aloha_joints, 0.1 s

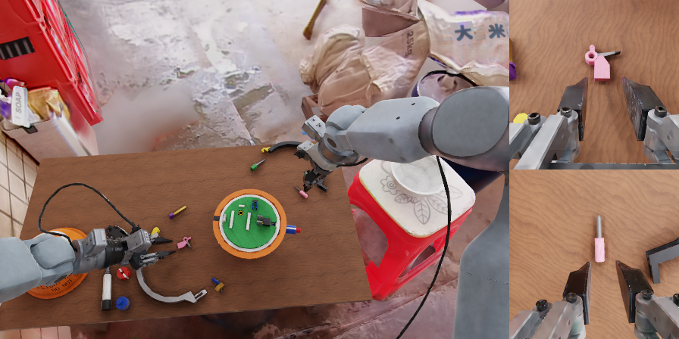R joints -125 -79 45 81 131 -32 -19, 535 -158 504, 3 14 -99, 61 -79 -9, 23. L joints 126 35 -32 -98 -69 -30 21, 398 236 478, 25 -70 -67, -95 -31 -2, 29. Camera 103 31 1381, 50 -4 -87, -8 -100 0
[2.193, 0.603, -0.564, -1.704, -1.197, -0.530, 0.368, 0.29, -2.176, -1.381, 0.785, 1.419, 2.278, -0.551, -0.323, 0.23]

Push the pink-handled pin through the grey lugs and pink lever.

[2.240, 0.601, -0.625, -1.681, -1.185, -0.511, 0.380, 0.30, -2.210, -1.387, 0.790, 1.413, 2.298, -0.530, -0.292, 0.22]
